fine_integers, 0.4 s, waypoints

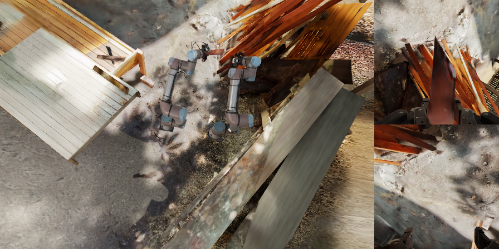R 474 -244 358, 53 47 -71, -85 33 -41, 88. L 467 0 404, 70 -42 -58, 70 21 69, 38. Camera -804 84 1822, 37 -1 -93, 16 -98 8
47406,-24393,35787,-14782,18436,465,8758,46669,-39,40411,15372,15721,2579,3826

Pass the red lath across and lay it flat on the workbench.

43917,-12774,45378,-18598,12560,337,8760,46661,-39,40388,15384,15721,2575,20
